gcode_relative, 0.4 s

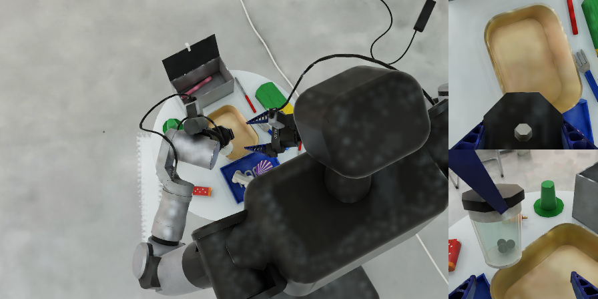R 291 -2 138, 46 80 -40, 84 -54 -11, 77. L 318 86 159, 28 -36 -89, -21 -93 31, 60. Camera -32 246 1377, 25 -13 -96, -47 -89 0

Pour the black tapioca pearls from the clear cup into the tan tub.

T1 G91 G1 X4.0 Y7.7 Z-6.5 A0.0 B0.0 C0.0 S77.8
T2 G91 G1 X2.2 Y-33.5 Z-16.0 A-9.1 B4.8 C-7.5 S18.9
